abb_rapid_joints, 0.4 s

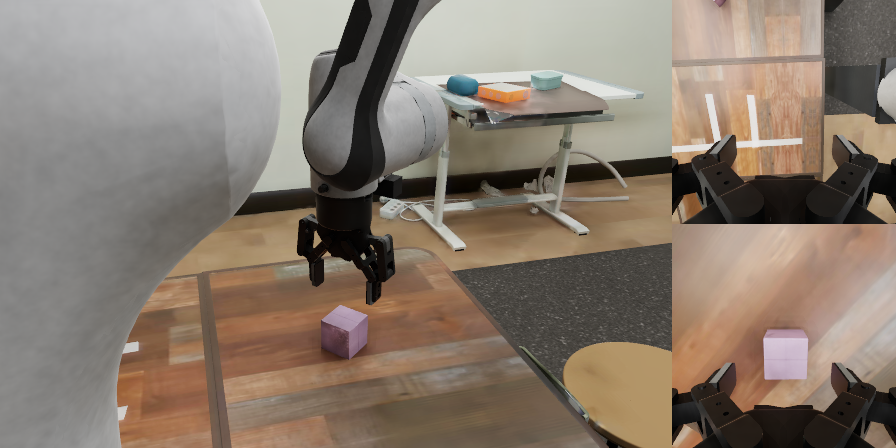R joints 16 37 6 -126 -12 162 35, 492 -42 95, -1 -1 -100, -75 -66 1, 85. L joints 0 -40 -1 -154 0 112 46, 323 244 445, -4 2 -100, -100 4 4, 85. Camera -203 153 528, 88 -23 -42, -25 -97 0
T_ROB_R: MoveAbsJ [15.5,37.0,5.8,-125.6,-11.6,161.7,35.1], vmax, fine, tool0;
T_ROB_R: g_MoveTo 84.9;
T_ROB_L: MoveAbsJ [-0.3,-40.0,-1.0,-154.1,0.2,111.9,46.1], vmax, fine, tool0;
T_ROB_L: g_MoveTo 84.9;

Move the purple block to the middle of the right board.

T_ROB_R: MoveAbsJ [17.6,44.0,4.2,-123.1,-12.6,166.3,36.6], vmax, fine, tool0;
